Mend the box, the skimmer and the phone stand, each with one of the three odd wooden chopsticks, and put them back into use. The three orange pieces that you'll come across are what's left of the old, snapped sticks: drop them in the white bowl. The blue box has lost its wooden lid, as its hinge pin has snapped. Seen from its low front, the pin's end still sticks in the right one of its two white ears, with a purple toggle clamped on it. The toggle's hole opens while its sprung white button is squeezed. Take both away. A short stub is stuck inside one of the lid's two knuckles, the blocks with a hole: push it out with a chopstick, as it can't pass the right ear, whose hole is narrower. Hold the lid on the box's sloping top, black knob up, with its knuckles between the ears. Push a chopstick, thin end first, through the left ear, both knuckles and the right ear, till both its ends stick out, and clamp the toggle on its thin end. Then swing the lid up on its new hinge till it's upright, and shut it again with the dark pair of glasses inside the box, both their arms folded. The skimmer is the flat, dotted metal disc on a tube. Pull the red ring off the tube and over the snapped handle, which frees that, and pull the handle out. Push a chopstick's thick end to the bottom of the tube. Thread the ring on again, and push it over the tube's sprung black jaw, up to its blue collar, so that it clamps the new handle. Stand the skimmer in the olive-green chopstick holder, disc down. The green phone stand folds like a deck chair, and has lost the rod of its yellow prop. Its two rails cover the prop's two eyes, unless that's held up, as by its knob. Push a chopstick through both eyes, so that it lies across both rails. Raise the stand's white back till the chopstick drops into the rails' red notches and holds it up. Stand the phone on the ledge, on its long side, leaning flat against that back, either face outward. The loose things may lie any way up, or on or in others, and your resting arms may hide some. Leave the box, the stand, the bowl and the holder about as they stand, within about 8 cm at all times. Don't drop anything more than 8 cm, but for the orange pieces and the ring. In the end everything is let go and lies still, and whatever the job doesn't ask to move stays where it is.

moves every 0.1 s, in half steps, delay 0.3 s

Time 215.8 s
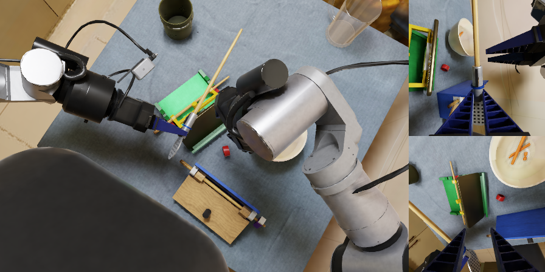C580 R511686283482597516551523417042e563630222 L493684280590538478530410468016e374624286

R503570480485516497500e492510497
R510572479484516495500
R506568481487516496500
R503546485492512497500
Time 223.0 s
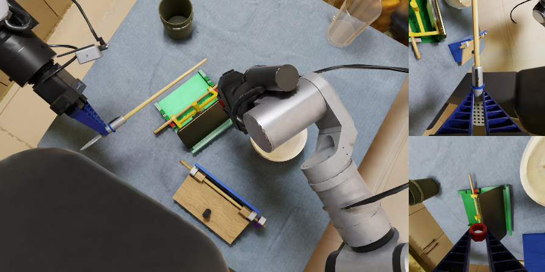C580 R510690301474589536544545422024e562632221 L454678278570544444517413453016e366608286

R495454543522490507490e497502499
R498472528513496504490e496506500
R495480521509496504490
R495478521509494504490
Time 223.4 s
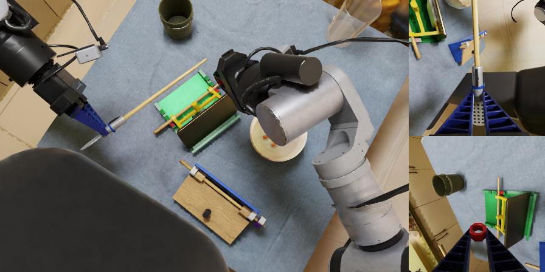C580 R508679311465580548548559435024e563631221 L454678278570544444517413453016e366608286

R495476521511496503490
R496480518510496502490
R496486513508496503490
R497488511505498502490
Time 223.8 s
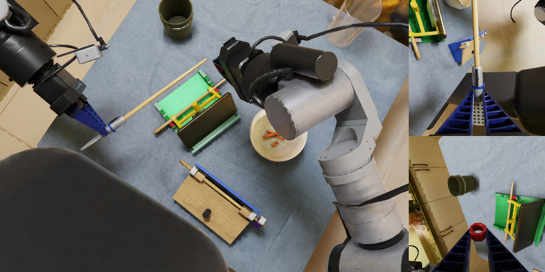C580 R507675315462576552548565441024e563631222 L454678278570544444517413453016e366608286

R497492508504498503490
R497492508
R497492508503498501490
R497492508504498500490
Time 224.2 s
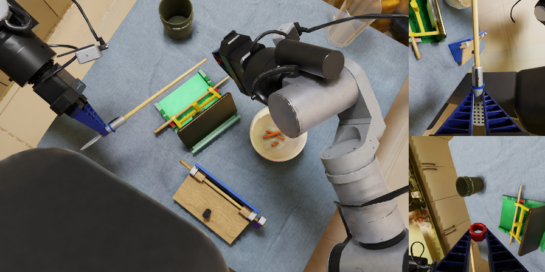C580 R507672317459574554548568444024e563630222 L454678278570544444517413453016e366608286

R497494508504498503490
R498496505
hold
hold
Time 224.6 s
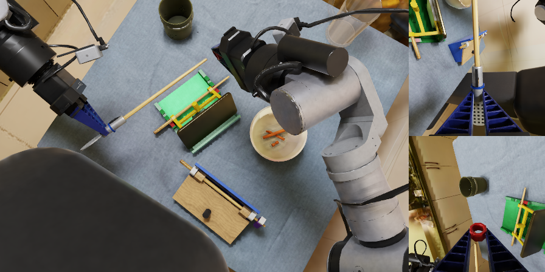C580 R507671318458572555549569447024e562630222 L454678278570544444517413453016e366608286

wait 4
R494498496504504495490
R487494493507510492490
R475500481506506495490
R473504478
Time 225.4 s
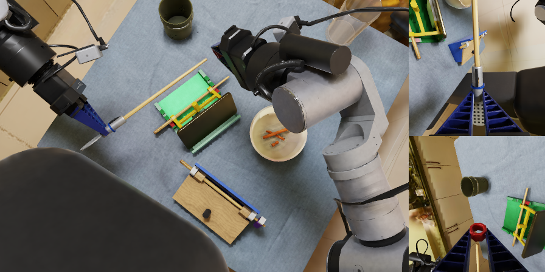C580 R507670319461572558548570447024e562631221 L454678278570544444517413453016e366608286

R470508477 L518496513
R468506476 L536492527
R466508473 L547490530
R465510471 L546492528
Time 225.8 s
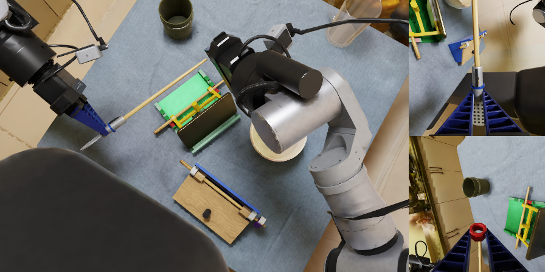C580 R502670316464571561548570447024e562633220 L456678280570544444518413454016e367609287

R460510471 L547492530
R458510470 L545492531
R460508471 L544492529
R466508473 L537494524
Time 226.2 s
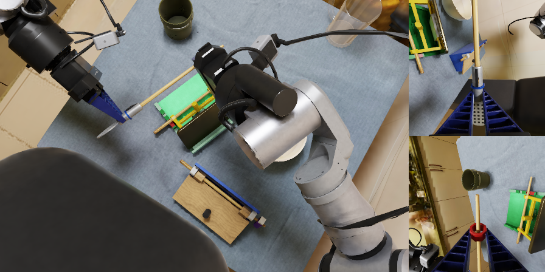C580 R494672311464571561548570447024e560636218 L466676287570544444518413454016e373614292

R476506479 L527496518
R479506481 L513500507
R480506483 L504502500
R480506483
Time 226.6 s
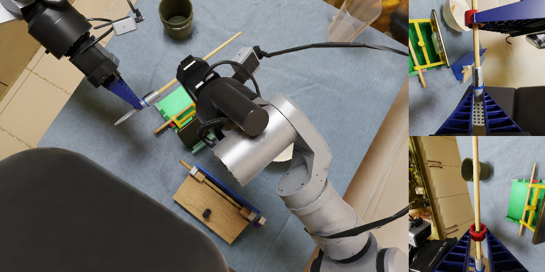C580 R489672307463571560549570448024e558638218 L473675292571544444517413453016e378616295

R486504487
R488504490
R489504492
R488504490
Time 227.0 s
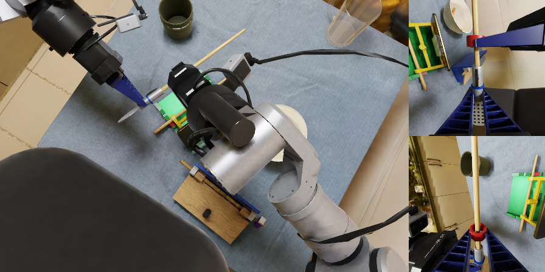C580 R486673304463571560549570448024e556640217 L473675292570544444517413453016e379617296

R490504489
R490504489
R491504491
R495502494
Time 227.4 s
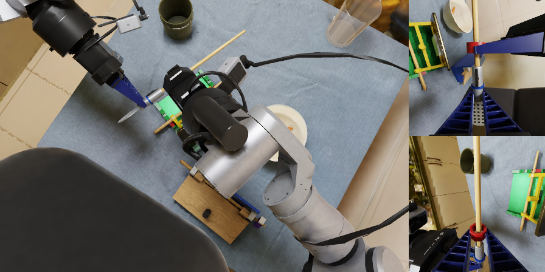C580 R484673303463571560549570448024e555641217 L473675292570544444517413453016e379617296

R497502495
R498502496
R498502496
R498502496
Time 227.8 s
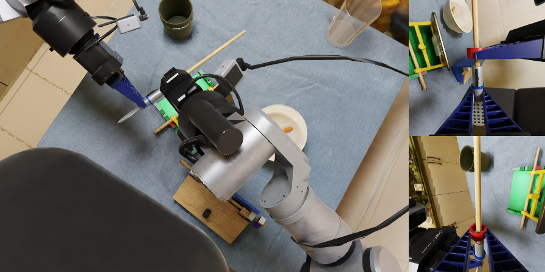C580 R483674303463571560549570448024e555641217 L473675292570544444517413453016e379617296

R498502496
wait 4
R499500498
R495500496
R495502494498498501490
R493500495
R494500496
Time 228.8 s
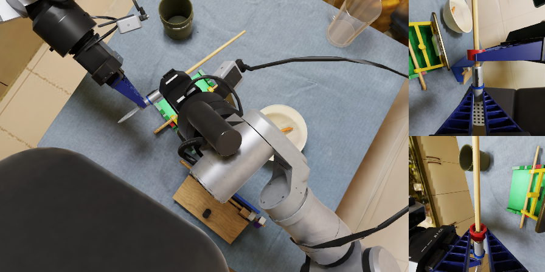C580 R483674302463571560549570447025e555641217 L473675292570544444517413453016e379617296

R493500495
R490502494
R490502494
R488502490
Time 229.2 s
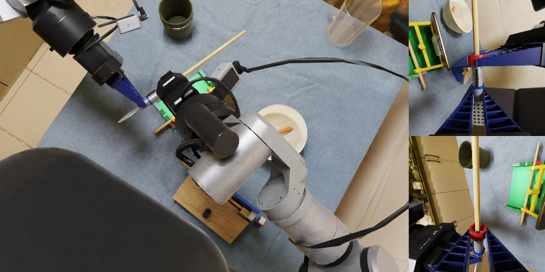C580 R481674300463571559549570447025e554642217 L473675292570544444517413453016e379617296

R485502488
R485504488
R483504489
R479504486
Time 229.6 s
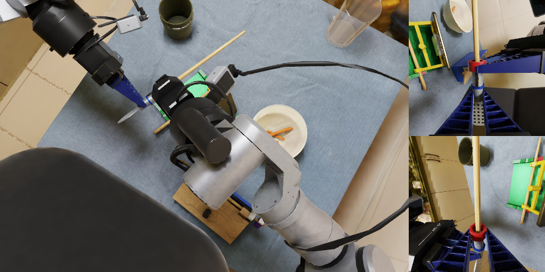C580 R479674299463571560549570447025e553643217 L473675291570544444517413453016e379617296

R482502487
R485502488
R488502490
R486502489
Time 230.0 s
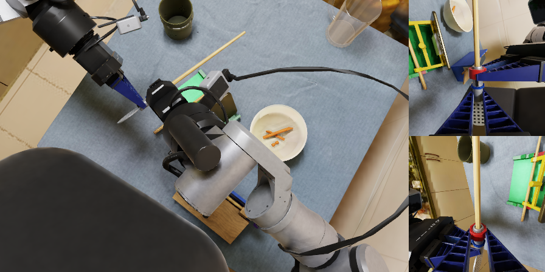C580 R476675297463571560549570447025e552644216 L473675291570544444518413453016e379617296

R486502489
R489502492
R493502495
R493502495
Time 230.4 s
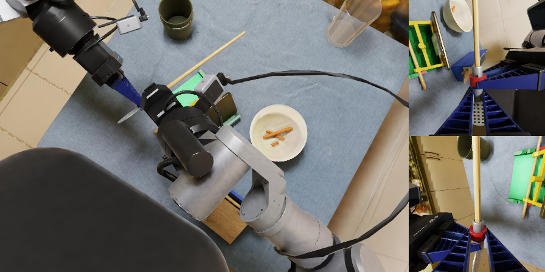C580 R475675296463571560549570447025e551645216 L473675291570544444517413453016e379617296

R493502495
R493502495
R493502495
R493502495
R493502495
R493502495
R493502495
R493502495
R493502495
R493502495
R493502495
R493502495498496501514
R493502495498496501512
R496500497500498500509
R505498506
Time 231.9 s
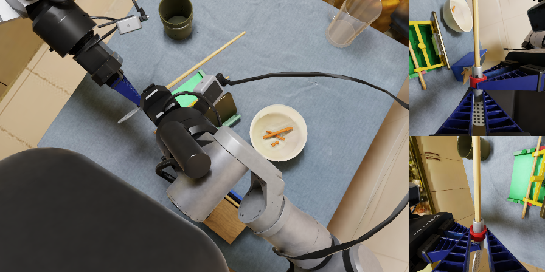C580 R473676295462571559549569447030e550645216 L473675292570544444517413453016e379617296

R505498504 L496502497
R504498503 L496502497
R504498503
hold
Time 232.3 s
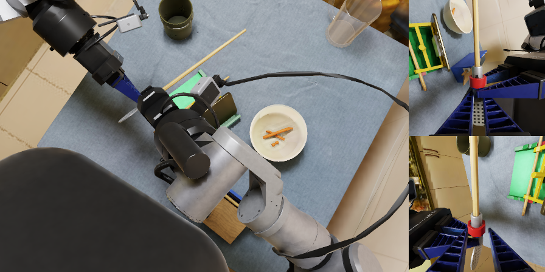C580 R473676295462571559549569448035e551644216 L473675292570544444517413453016e379617296

R518496513494492505500
R534494523488482513500
R551494539487482514500
R550496535487482514500
R548494536487484514500
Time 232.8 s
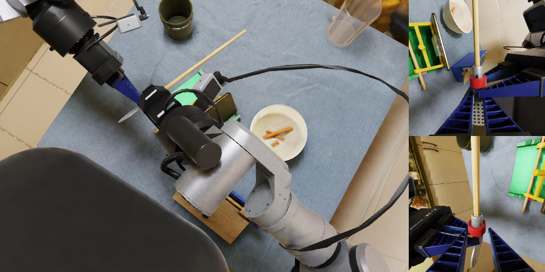C580 R476675297452572550550570449035e555640218 L473675292570544444517413453016e379617296

R543496532487486514500
R532498524491490509500
R525500519492492506500
R519500515492492506500
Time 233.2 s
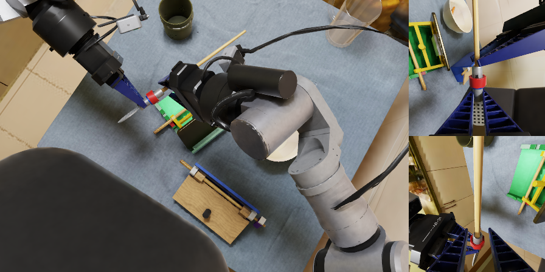C580 R484673303439570537550570450035e559634223 L473675292570544444517413453016e379617296

R520498517494494505500
R515500512496494505500
R513500509496494505500
R510500506495496503500
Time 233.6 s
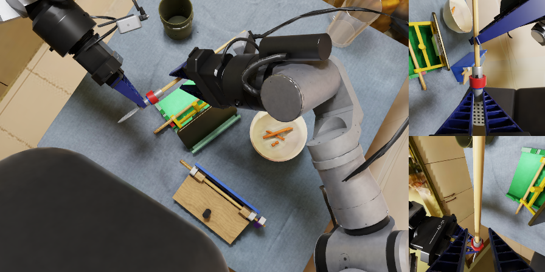C580 R488673305434569530550570450035e558631227 L473675292570544444517413453016e379617296

R508500507
R505500504
R503500501500500500465
R500500500500500500465
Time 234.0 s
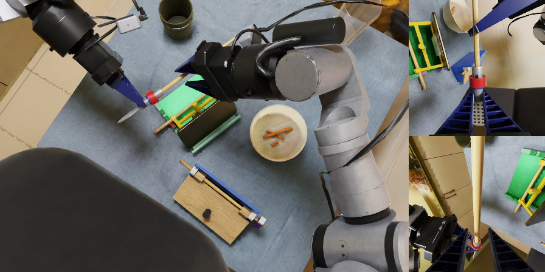C580 R490673307432568526551570450035e557630229 L473675292570544444517413453016e379617296

R500500500500500500479
R500500500500500500494
R500500500500500500494
R500500500500500500494
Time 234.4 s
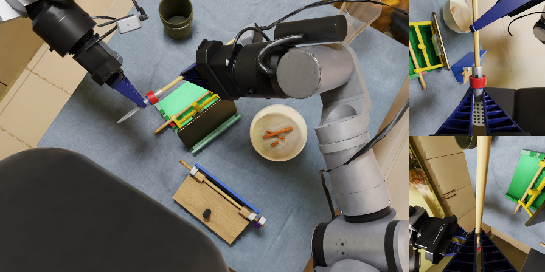C580 R490673307432568526551570450007e557630229 L473675292570544444517413453016e379617296

R499500498
R496502497
R495502496
R495502494
R495502496
R495502496
R495502496
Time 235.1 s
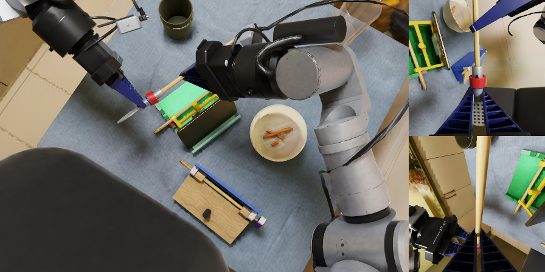C580 R490673306432568527551570450007e557630229 L473675291570544444517413453016e379617296

R495502496
R495502496
R496502497
R496500497
R496500497
R496500497
R496500497
R496500497
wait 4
L503498501500500500516
L503498501500500500516
L501498502500500500513
R505500504
R505500504
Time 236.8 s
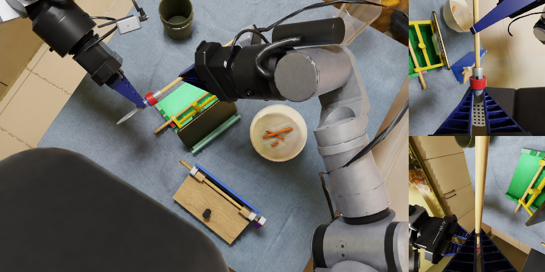C580 R488673306432568526551570450007e557630229 L473675292570544444518413453029e379617296

R505500504
R504498503
hold
hold
L488494508
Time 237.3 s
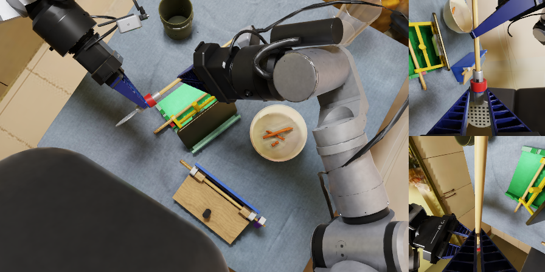C580 R489673306432568526551570449007e557630229 L473675292570544444518413453030e379617296

L480488514
L479486520
L488494511
L489496510
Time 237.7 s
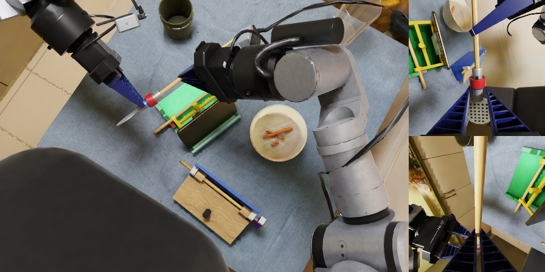C580 R489673306432568526551570450007e557630229 L471673293570544444517413454030e379616296

L488494508
L489494510
L490496507
L492496506
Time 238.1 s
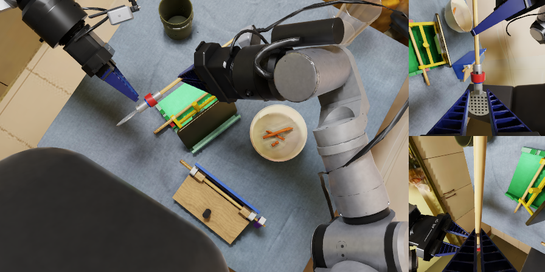C580 R489673306432568526551570450007e557630229 L469672295570544444518413454030e378615296

L492496506
L492496506
L490496507
L493498504
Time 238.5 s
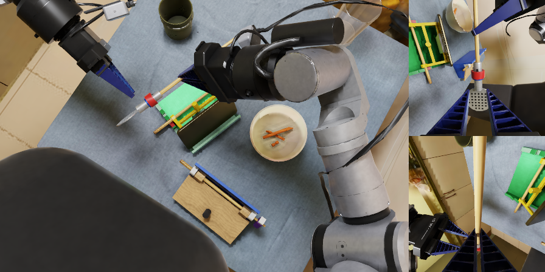C580 R489673306432568526551570450007e557630229 L467671296570544444518413454030e378614296

hold
hold
hold
R500496513512498494494 L474494515
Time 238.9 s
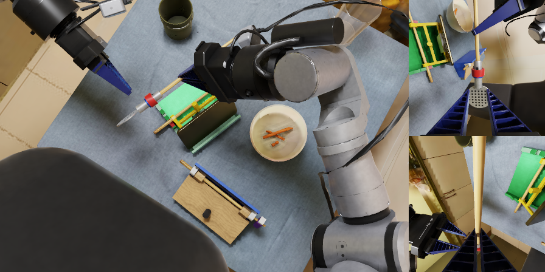C580 R489673306432568526551570450007e557630229 L466670297570544444518413454030e377613296

R499492525523496488494 L449490528
R498494519522494491494 L453494531
R498494519522494491494 L452494529
R498494523525494487494 L443490534
R496494518521494489494 L451494532
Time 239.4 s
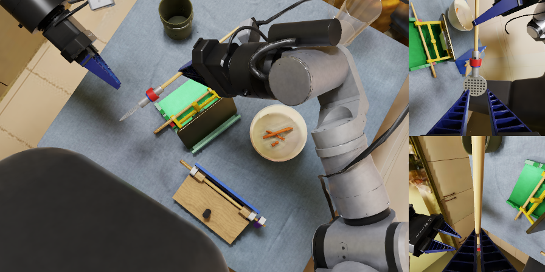C580 R489671310436568535556573461007e558630229 L458669302570544444517413453030e376611296

R498492521523492488494 L479498515
R499492530530492485494 L496500505
R498490532534492483494
R497490529535492484494
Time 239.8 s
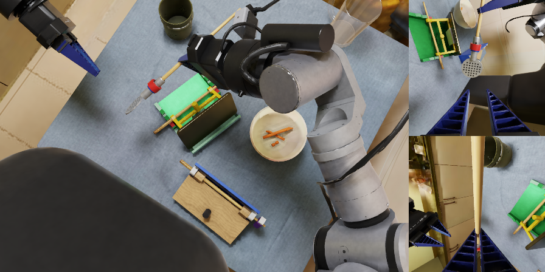C580 R489670315439567543563573475007e558630228 L450668306570544444518413454030e375610296

R497490529535492484494
R497492529534492483494
R496490531532492484494
R495492530532492484494
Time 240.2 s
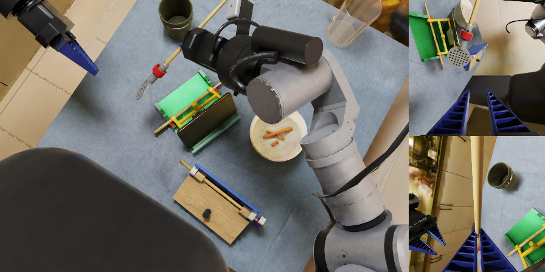C580 R490667323445561557573569497007e558631227 L450668306570544444518413454030e375610296

R496492531535492484494
R495492530533490485494
R497492529532492484494
R498494532532494484494e486518494
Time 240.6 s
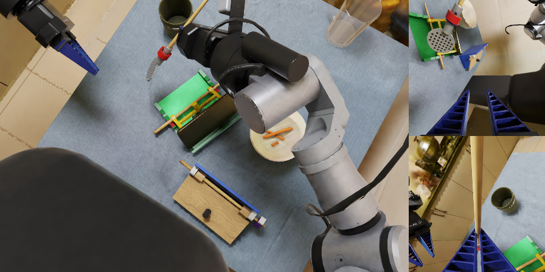C580 R490664330449551569580557518007e557633226 L450668306570544444518413454030e375610296

R498496530532492484494
R500494531532494484494
R500494531532494484494
R496494531533492485494
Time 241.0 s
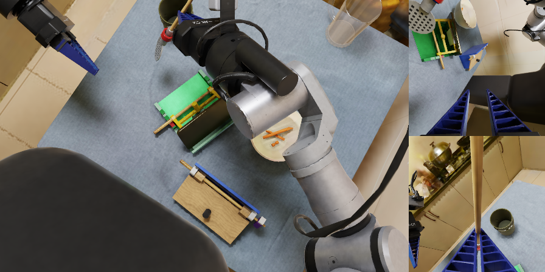C580 R489661338450537578585537537007e555635225 L450668306570544444518413454030e375610296

R501496533534492483494
R499494534534494483494
R500500518518496491494
R499502516513496491494
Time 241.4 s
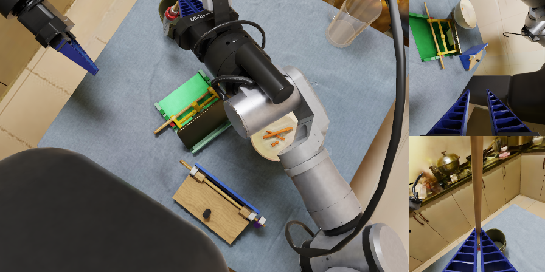C580 R489658345449522583586516548007e554635227 L450668306570544444518413454030e375610296

R500498522520496487494
R501500520520496490494
R500512509508498494494
R502518504
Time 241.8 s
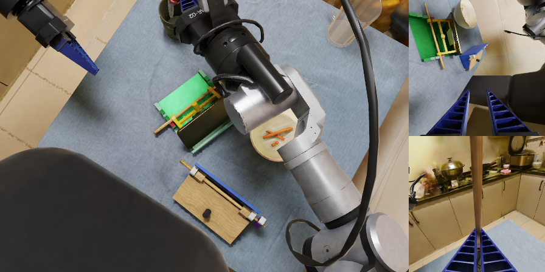C580 R489657349448513584585503552007e554633229 L450668306570544444518413454030e375610296

R498518501501500497494
R501516502
R501514502
R499512503502500499494
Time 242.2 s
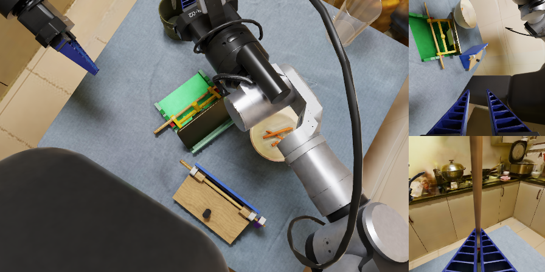C580 R489659350448512584585500553007e554631231 L450668306570544444518413454030e375610296

R498514501
R500510500
R500504500
hold
